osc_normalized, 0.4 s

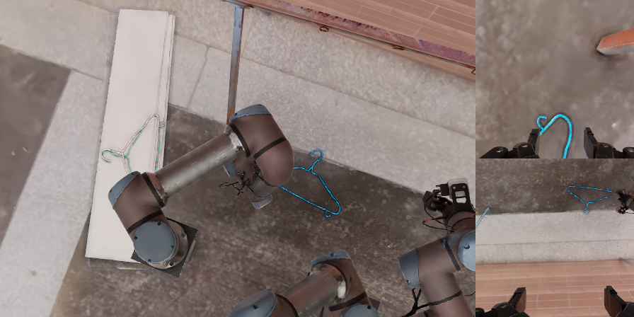R 373 -365 1038, 46 1 -89, 0 100 1, 88. L 418 119 115, -9 -6 -99, 87 49 -11, 53. Camera 54 78 2508, 15 6 -99, 37 -93 0

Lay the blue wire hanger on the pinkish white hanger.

[0.000, 0.000, 0.000, 0.000, 0.000, 0.000, -1.00, 0.119, -0.208, -0.063, 0.027, -0.070, -0.085, -0.21]
